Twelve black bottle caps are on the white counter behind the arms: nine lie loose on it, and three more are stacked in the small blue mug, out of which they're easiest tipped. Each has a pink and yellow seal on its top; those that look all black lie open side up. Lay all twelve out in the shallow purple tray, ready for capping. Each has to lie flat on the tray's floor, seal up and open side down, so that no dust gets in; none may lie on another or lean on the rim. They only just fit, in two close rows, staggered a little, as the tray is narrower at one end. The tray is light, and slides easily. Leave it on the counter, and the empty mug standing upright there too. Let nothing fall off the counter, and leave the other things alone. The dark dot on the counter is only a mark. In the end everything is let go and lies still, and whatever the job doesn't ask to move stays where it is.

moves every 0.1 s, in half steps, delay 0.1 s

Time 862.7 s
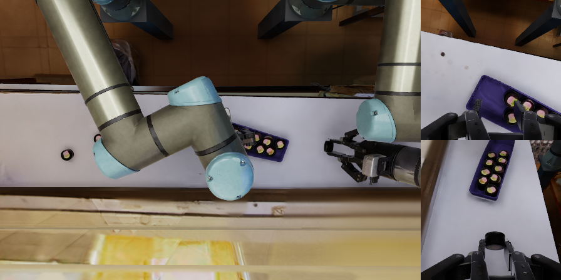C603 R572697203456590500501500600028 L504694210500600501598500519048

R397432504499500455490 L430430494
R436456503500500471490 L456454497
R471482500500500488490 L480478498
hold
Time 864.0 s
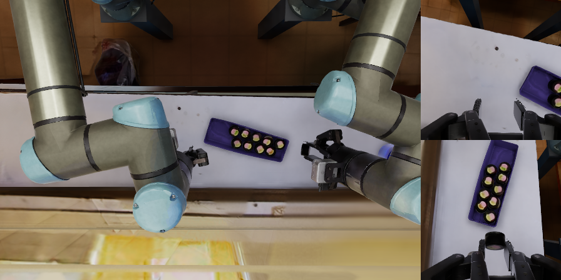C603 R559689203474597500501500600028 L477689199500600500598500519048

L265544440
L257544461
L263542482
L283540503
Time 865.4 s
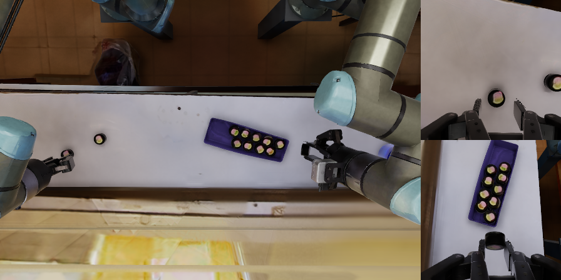C603 R559689203474597500501500600028 L400702192500600500598500519048

R463534501522496470490
R445544501530494453490
R432548505529494439490
R423544509523496425490
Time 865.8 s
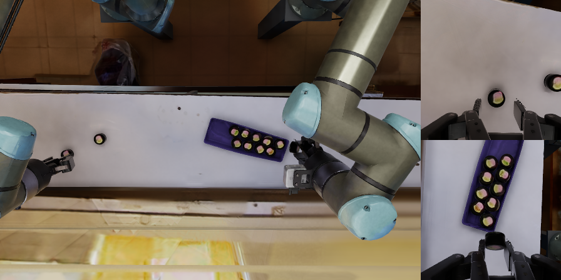C603 R552695203495599514496486599028 L400702192500600500598500519048

R414534509513502417490
R407520506501508414490
R402506502490516418490
R398496500482520427490
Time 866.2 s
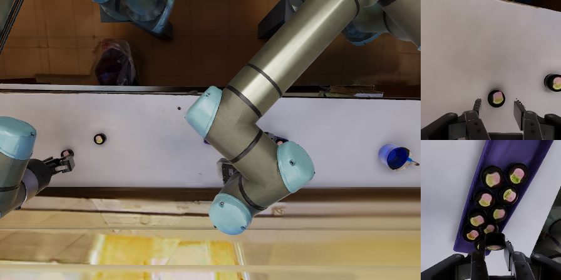C603 R534701205550584518489485598028 L400702192500600500598500519048

R402490500480524439490
R416490499481520455490
R445492501485514472490
R473496501492506488490
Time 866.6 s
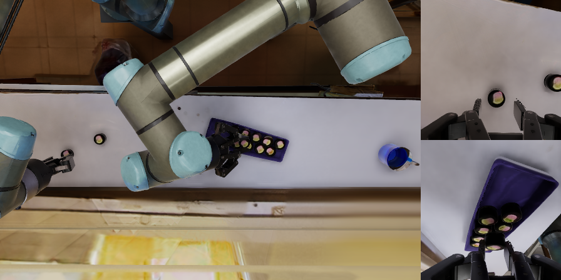C603 R519700205576565501499499600028 L400702192500600501598500519048

R494498501
hold
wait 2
R490502500 L500502500
R482504500 L500504500
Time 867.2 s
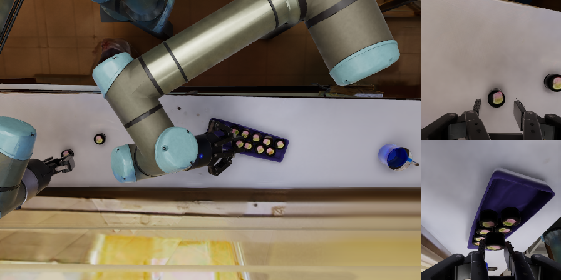C603 R518699205577564500500500600028 L400703192500600501598500519048

R475504503 L500506502
R475504503 L500506502
R475504503 L500504502
R475504501 L500502500
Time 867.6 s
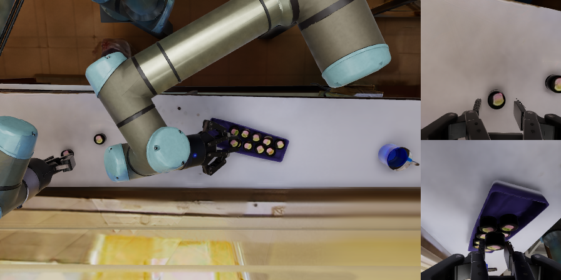C603 R514700205577564500500500600028 L400704192500600501598499519048

R475504501 L500504500
R473504501 L500504500
R483508503 L500504502
R491512502 L500502502
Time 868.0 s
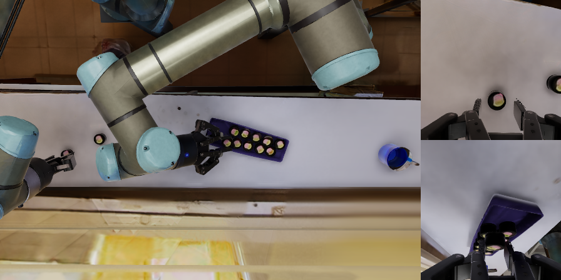C603 R510701205577564500500500600028 L399705192500600501598499519048

R500520502 L500512502
R500520502 L500520502
R502516498 L499526504
R505508497 L499524504
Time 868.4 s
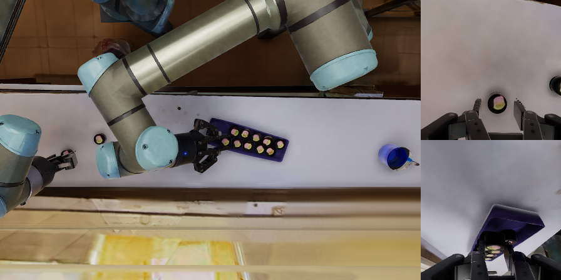C603 R509704205577564500500500600028 L399708192500600501598499519048

R505502497 L499514504500500502460
L500506502500500502460
R502498500500500502514 L500498500500500502460
R502498500500500502509 L500498500498500500468
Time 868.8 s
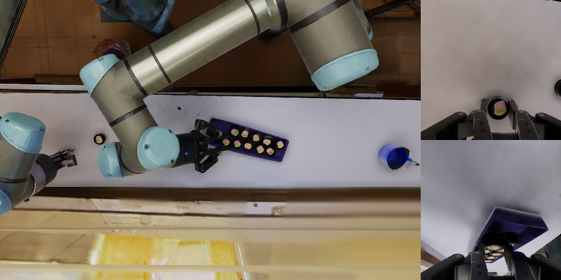C603 R510705204577564500500500600028 L399710193500600501598500519030

R500496500500500500512 L500498500498500500470
L500498500500500500470
R498484500500500500511 L500486500500500500470
R500476500500500500508 L500474500
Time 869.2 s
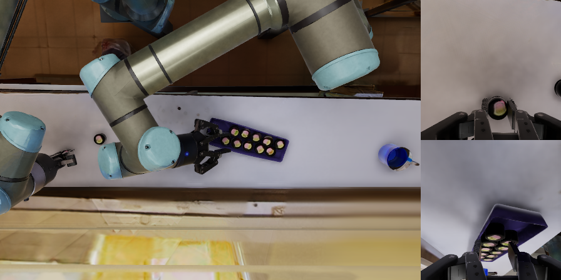C603 R510704204577564500500500600040 L399710193500600500598500519029

R535456501501500516508 L508456502
R567448501501500533500 L516446503
R596440501501500547500 L522438502
R594438501499500547500 L522436502
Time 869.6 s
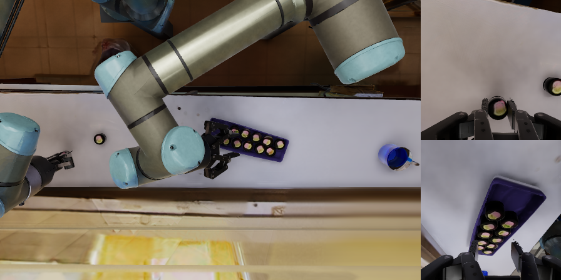C603 R519696204565576500500500600048 L401701193500600500598500519029

R594440501499500545500 L522436502
R591438502501500545500 L522438504
R593440503501500545500 L520440502
R593438503501500547500 L520440502
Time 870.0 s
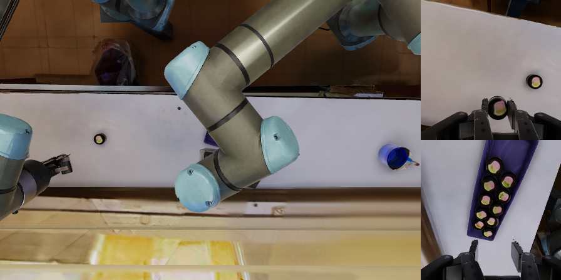C603 R536685205540592500500500600048 L405690194500600500598500519029

R593440503499500545500 L520440502
R591438502499500545500 L522440504
R593440503499500545500 L522440504
R593438503501500547500 L522440502
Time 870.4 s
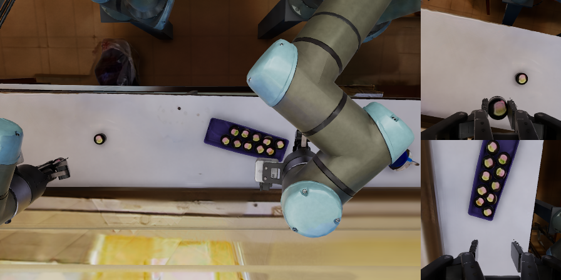C603 R553674205513599500500500600048 L409679195500600500598500519029

R559458502500500531500 L514460501
R524480501500500512500 L506482499
hold
hold
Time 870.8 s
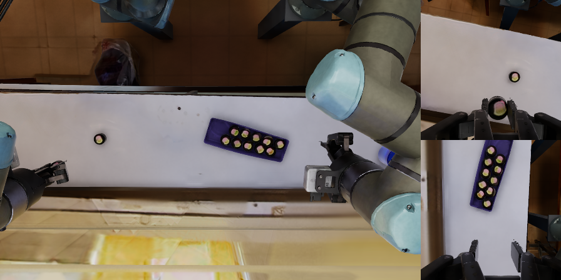C603 R561669205500600500500500600048 L411674195500600500598500519029

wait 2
L511504496
L545514489
L596530481
L650546477
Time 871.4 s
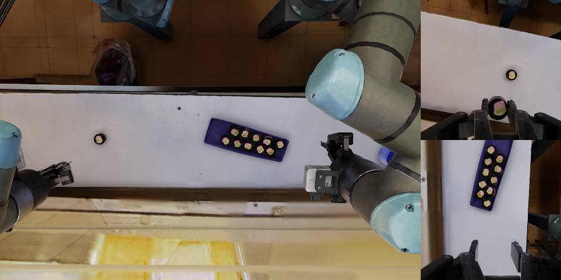C603 R561669205500600500500500600048 L418676193500600500598500519029

L689556483
L720564500
L738570524
L743574549
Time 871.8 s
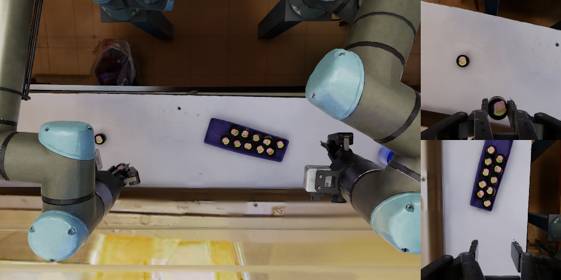C603 R561669205500600500500500600048 L456687192500600500598500519029

L730572571
L707568585
L674558588
L633546578
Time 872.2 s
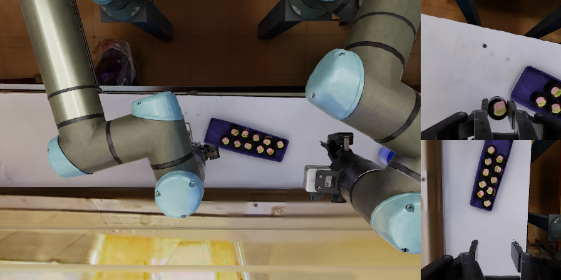C603 R561669205500600500500500600048 L495699206500600500598500519029

L581530553
L534514523
L507506506
hold
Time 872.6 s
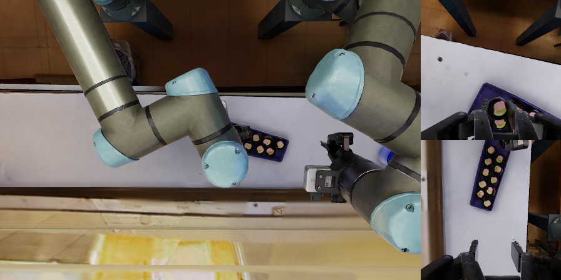C603 R561669205500600500500500600048 L506702213500600500598500519029

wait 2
L502506500
L504508501
L504512503
L502514502
L500520502
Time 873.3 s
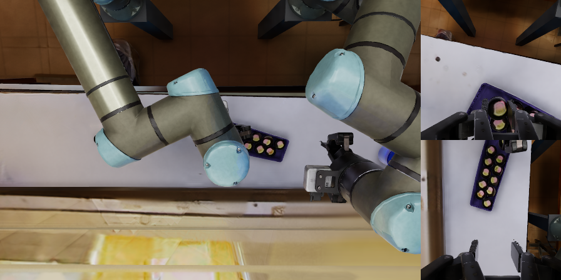C603 R561669205500600500500500600048 L506704213500600500598500519029

L500522500
L502516502
L505508503
L504502503
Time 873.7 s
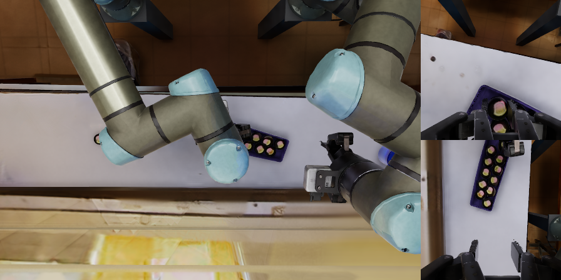C603 R561669205500600500500500600048 L506707213500600500598500519029

hold
L500502500500500500514
L500500500500500500507
L500500500500500500510
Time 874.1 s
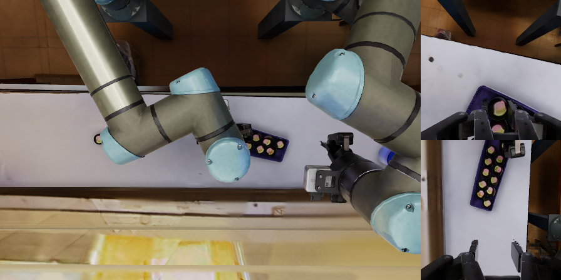C603 R561669205500600500500500600048 L507707213500600500598500519031

L500498500500500500506
L500486500500500500509
L500472500500500500509
L460450494500500500508
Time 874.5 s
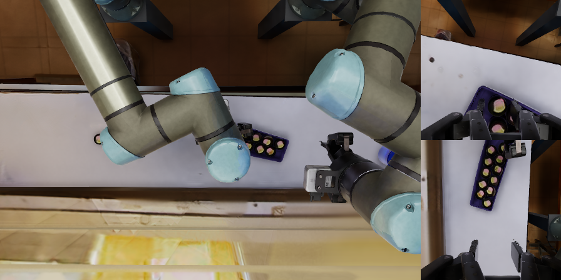C603 R561669205500600500500500600048 L507706213500600500598500519043

L422438490
L393428486
L395428487
L435454491
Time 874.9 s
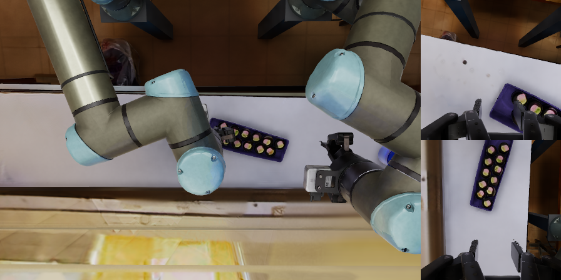C603 R561669205500600500500500600048 L491694211500600501598500519047

L472478496
hold
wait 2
L483500492
L436508475
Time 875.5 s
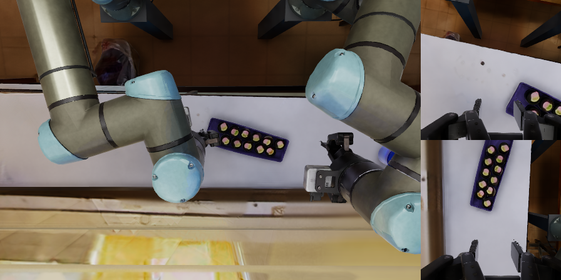C603 R561669205500600500500500600048 L487691211500600500598500519047

L370520455
L313532448
L280538457
L272540478
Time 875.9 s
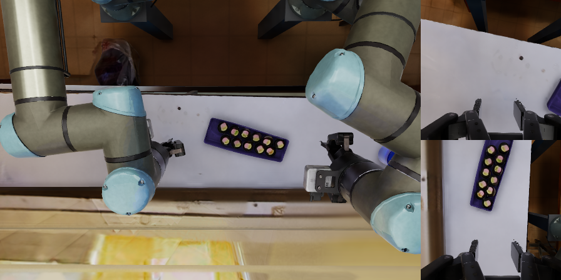C603 R561669205500600500500500600048 L462695203500600500598500519047

L290538498
L329532510
L389522512
L451510508
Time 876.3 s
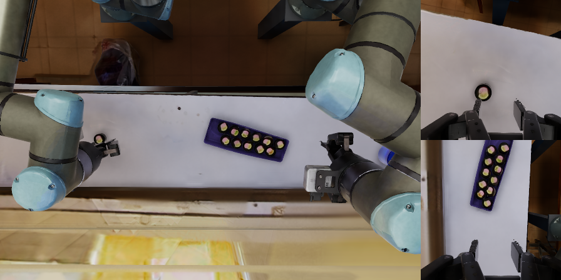C603 R561669205500600500500500600048 L427702202500600500598500519047

L489504504
hold
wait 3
L502510500
L500520502
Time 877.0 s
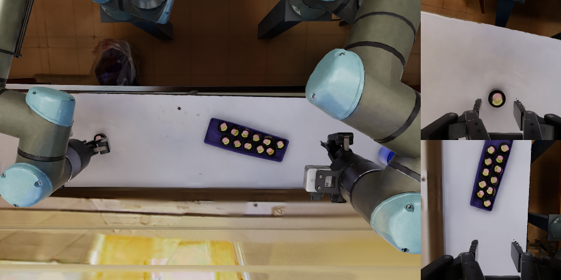C603 R561669205500600500500500600048 L423703203500600500598500519047

L499528504
L499528504
L499528504
L499528504
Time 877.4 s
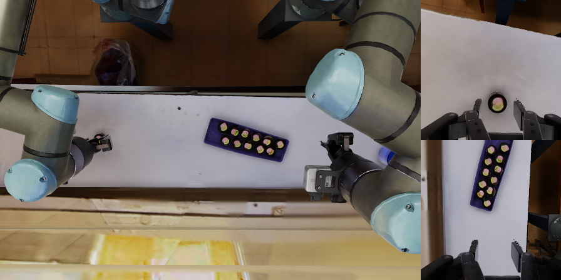C603 R561669205500600500500500600048 L423708204500600500598500519047

L499518504500500500460
L500506502500500500460
L500500500500500500460
L500500500500500500469
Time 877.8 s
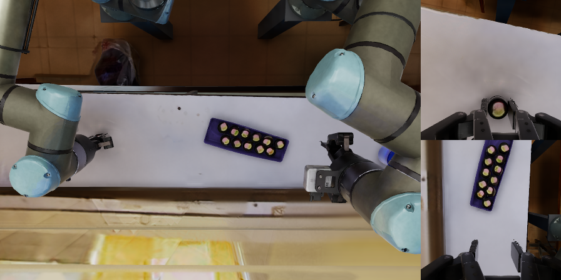C603 R561669205500600500500500600048 L423710204500600500598500519029

L500500500500500500471
L500498500500500500471
L500488500500500500471
L500476500
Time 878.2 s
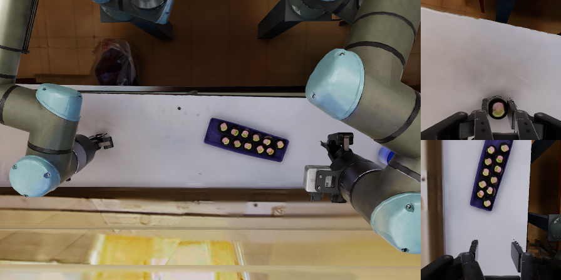C603 R561669205500600500500500600048 L423710204500600500598500519029

L539452500
L577440501
L608430502
L606432503
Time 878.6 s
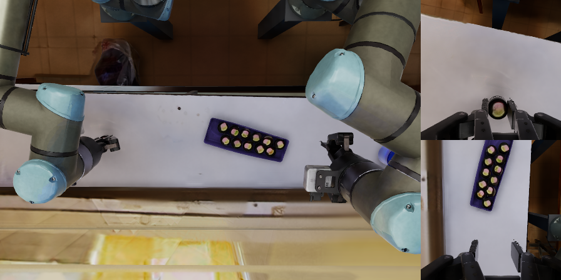C603 R561669205500600500500500600048 L434700205500600500598500519029

L567456501
L528482502
hold
hold
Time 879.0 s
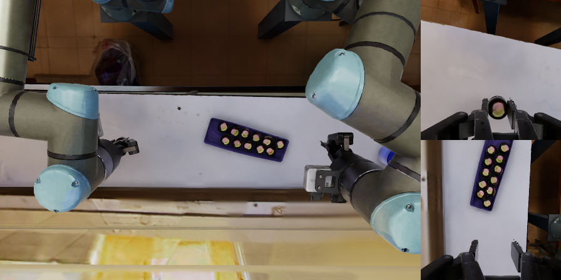C603 R561669205500600500500500600048 L442694205500600500598500519029

L513502497
L553506488
L610512480
L661518480
L696524491
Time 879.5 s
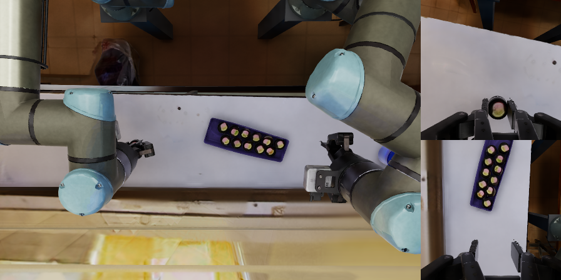C603 R561669205500600500500500600048 L455696203500600500598500519029

L709528508
L702526523
L667524530
L613516525
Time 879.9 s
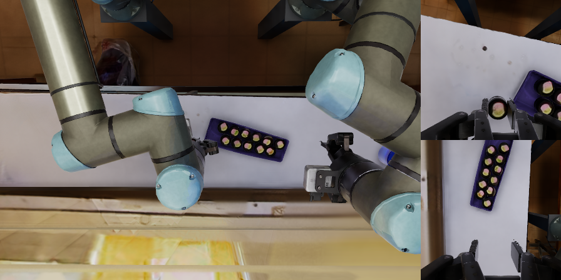C603 R561669205500600500500500600048 L495701205500600500598500519029

L551508512
L514500503
hold
hold
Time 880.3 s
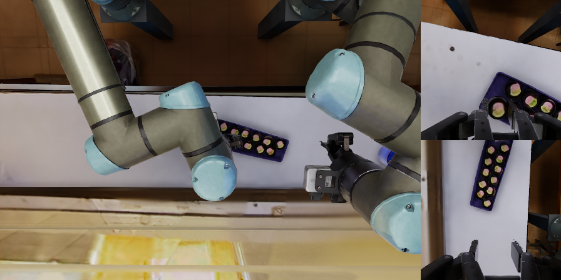C603 R561669205500600500500500600048 L501703207500600500598500519029

hold
L500508500
L500518500
L500526502
L500526502
L500518500
L500510498
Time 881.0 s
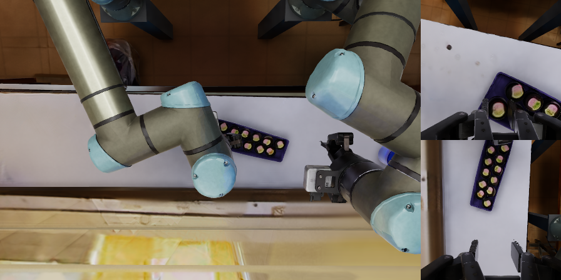C603 R561669205500600500500500600048 L501706207500600500598500519029

hold
hold
L500502500500500500514
L500502500500500500507
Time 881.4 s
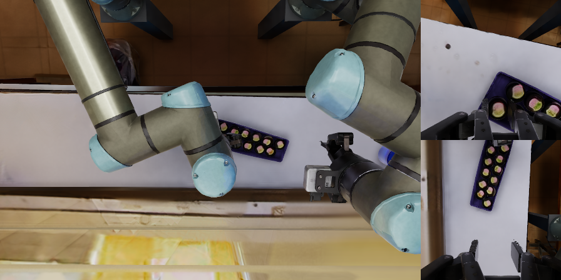C603 R561669205500600500500500600048 L501707207500600500598500519029

L500500500500500500510
L500500500500500500506
L500486500500500500509
L500474500500500500509
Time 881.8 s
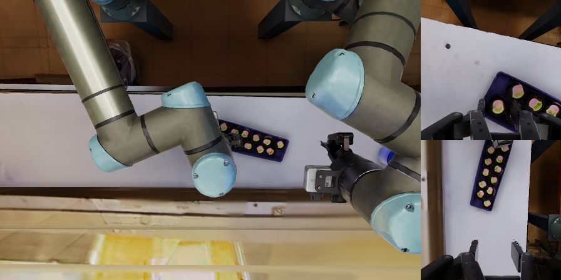C603 R561669205500600500500500600048 L501707207500600500598500519038

L462450498500500500509
L423440499
L393428497
L394428497
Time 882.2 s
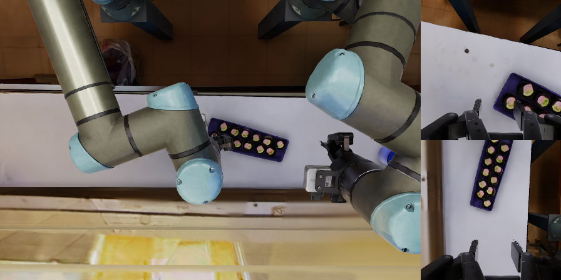C603 R561669205500600500500500600048 L492699206500600500598500519047

L394428497
L394428499
L433452499
L472478498
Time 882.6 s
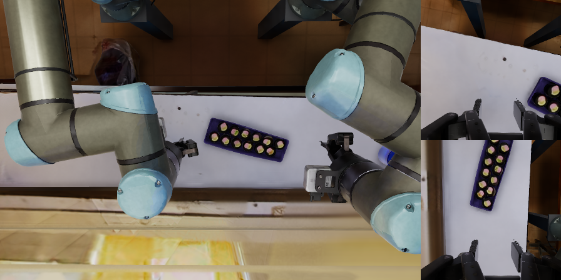C603 R561669205500600500500500600048 L472685206500600500598500518047

hold
hold
hold
hold
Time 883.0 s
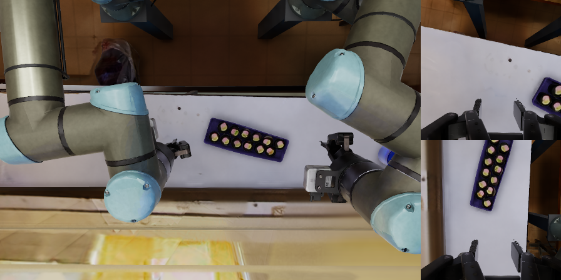C603 R561669205500600500500500600048 L472685206500600500598500519047

hold
hold
hold
hold
